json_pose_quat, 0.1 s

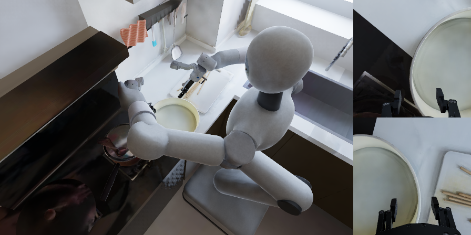R 439 -55 145, 35 30 -89, 35 -92 -18, 56. L 492 175 143, 1 -24 -97, -69 -70 17, 56. Camera -33 571 1105, 34 -42 -84, -77 -63 0
{"right": {"position": [0.439, -0.055, 0.145], "rotation": [0.124, -0.959, -0.154, -0.202], "gripper": 0.056}, "left": {"position": [0.492, 0.175, 0.143], "rotation": [0.112, 0.921, -0.369, 0.051], "gripper": 0.056}}

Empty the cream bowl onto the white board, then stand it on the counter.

{"done": true}
